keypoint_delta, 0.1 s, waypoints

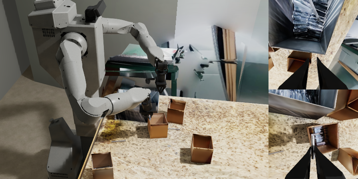R 99 1170 1405, 19 96 22, 98 -18 -6, 11. L 182 1138 1643, 0 100 -1, -5 1 100, 23. Camera 1321, 0 56 83, 100 0 0

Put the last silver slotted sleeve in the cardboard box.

R526501508512501488490504493 L504497524499500506501501497
